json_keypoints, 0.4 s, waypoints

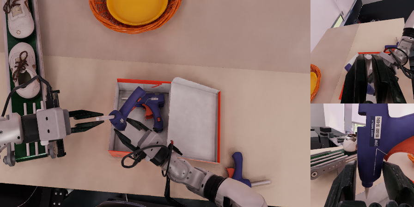R 285 79 177, 49 87 9, 87 -49 5, 30. L 241 100 379, 37 -87 -33, -91 -28 -29, 6. Camera 78 -32 1002, 32 5 -95, 14 -99 0
{"right": {"points": [226.6, -25.4, 165.9, 263.4, 91.2, 175.1, 306.9, 66.5, 177.9]}, "left": {"points": [195.9, 203.9, 417.9, 228.8, 96.1, 374.8, 252.3, 103.4, 382.3]}}

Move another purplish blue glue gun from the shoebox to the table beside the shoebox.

{"right": {"points": [226.7, -25.4, 166.2, 276.9, 83.6, 176.4, 294.2, 73.6, 177.4]}, "left": {"points": [212.8, 210.0, 419.2, 242.4, 101.1, 377.1, 261.3, 106.5, 381.1]}}
